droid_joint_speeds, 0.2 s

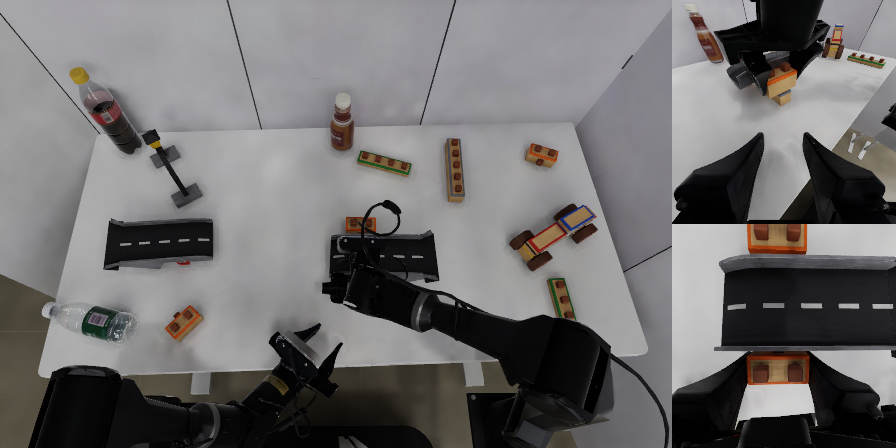R joints 58 99 -68 -21 57 71, 238 -41 64, 30 -2 -95, -6 -100 0, 63. L joints -91 88 -17 -66 -51 27, 143 28 53, 66 -58 -47, -66 -75 -1, 47. Camera 2 13 852, 43 -1 -90, -2 -100 0

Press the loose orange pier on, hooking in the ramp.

[-0.01, 0.02, -0.01, 0.00, 0.00, -0.01, 0.49, 0.00, 0.00, 0.00, 0.00, 0.00, 0.00, 0.52]
